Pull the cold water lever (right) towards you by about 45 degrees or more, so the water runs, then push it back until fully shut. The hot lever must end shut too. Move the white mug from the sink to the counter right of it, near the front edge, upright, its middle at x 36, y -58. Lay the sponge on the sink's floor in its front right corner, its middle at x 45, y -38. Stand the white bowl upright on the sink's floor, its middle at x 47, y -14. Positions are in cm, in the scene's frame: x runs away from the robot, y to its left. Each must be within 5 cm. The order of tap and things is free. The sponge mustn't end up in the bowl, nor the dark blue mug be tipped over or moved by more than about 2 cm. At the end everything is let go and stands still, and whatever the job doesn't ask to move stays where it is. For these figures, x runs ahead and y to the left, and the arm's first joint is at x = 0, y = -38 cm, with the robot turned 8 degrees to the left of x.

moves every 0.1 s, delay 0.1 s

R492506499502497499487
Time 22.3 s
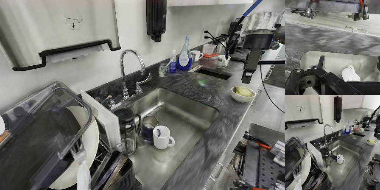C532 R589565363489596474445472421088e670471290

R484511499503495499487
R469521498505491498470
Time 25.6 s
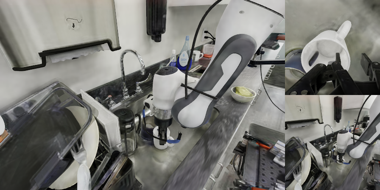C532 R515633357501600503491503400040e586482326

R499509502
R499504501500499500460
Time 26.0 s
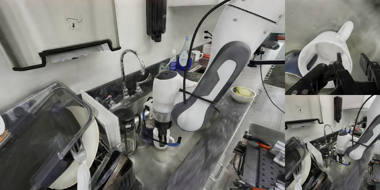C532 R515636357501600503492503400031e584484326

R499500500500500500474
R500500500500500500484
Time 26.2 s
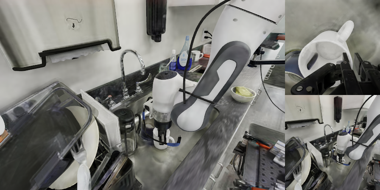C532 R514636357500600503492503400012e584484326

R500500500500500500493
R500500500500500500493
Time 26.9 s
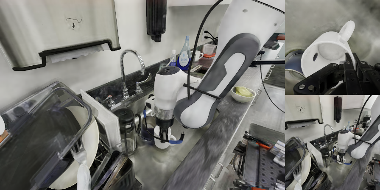C532 R517629355500600503492503400008e590479324

R504493499
R499503501
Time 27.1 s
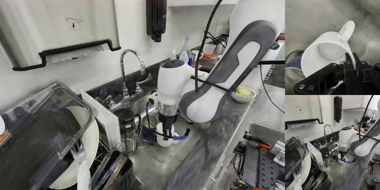C532 R519627354501600503492503400008e592477323

R498501502
R499497501
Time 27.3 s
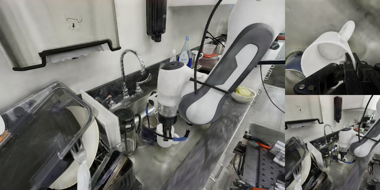C532 R519628354501600503492503400008e592478324

R499497501
R500498500
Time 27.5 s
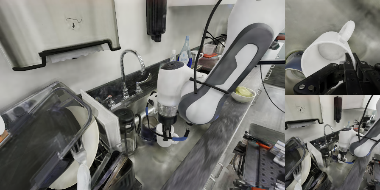C532 R518627355500600503492503400008e592478324

R500498500
R509488501500502500493
R517477501500503500493
R532465505500504500493
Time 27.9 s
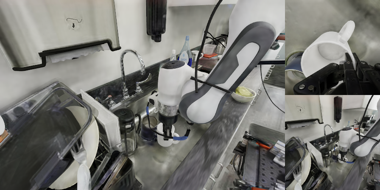C532 R520625355501600503490503401008e594476323

R539462507500505499493
R544464513500506499493
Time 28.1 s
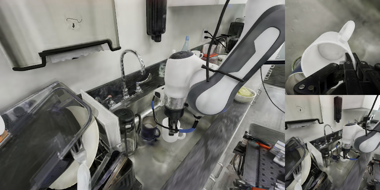C532 R529616356501600503486503401008e605470321

R543466515500505500493
R544470519500505500493
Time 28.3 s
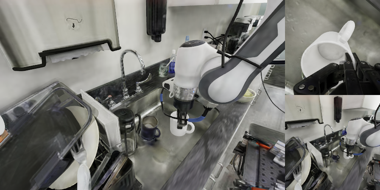C532 R536611359502600503482503402008e612467319

R546473522500504500493
R545476526501504500493
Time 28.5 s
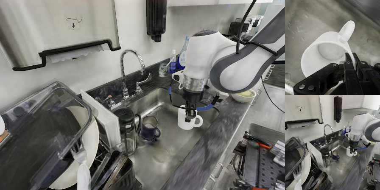C532 R545605363502600503479503402008e622464317

R544477527501504500493
R544481528501503499493
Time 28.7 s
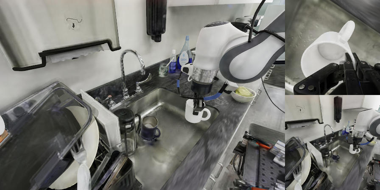C532 R554601368502600503475504403008e630462315

R543482530501503499493
R543484532501504500493
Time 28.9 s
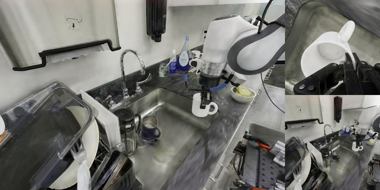C532 R565596376503600504472505404008e638462313

R544485532501504500493
R544486532501503500493
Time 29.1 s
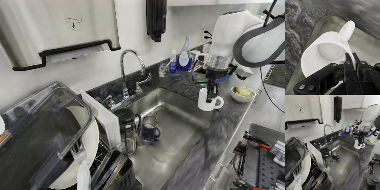C532 R574594383503600505469505405008e643462311

R543487532501503500493
R543489533501504500493
